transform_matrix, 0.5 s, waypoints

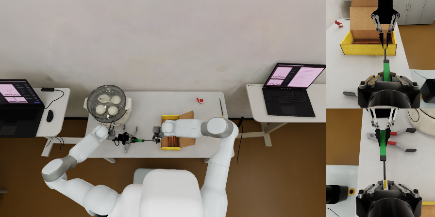R 417 70 110, -1 38 -93, 100 4 0, 14. L 409 187 104, 3 -79 -61, -100 -3 0, 18. Camera 58 -16 1413, 43 1 -90, 3 -100 0
right matrix: -0.035 0.999 -0.011 0.417 0.926 0.037 0.376 0.070 0.376 0.003 -0.926 0.110; gripper: 0.014
left matrix: 0.022 -0.999 0.027 0.409 -0.611 -0.035 -0.791 0.187 0.791 0.001 -0.611 0.104; gripper: 0.018

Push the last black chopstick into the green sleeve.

right matrix: -0.030 0.999 -0.012 0.418 0.928 0.032 0.371 0.053 0.371 0.000 -0.928 0.139; gripper: 0.016
left matrix: 0.020 -0.999 0.026 0.409 -0.611 -0.033 -0.791 0.187 0.791 0.000 -0.611 0.104; gripper: 0.000
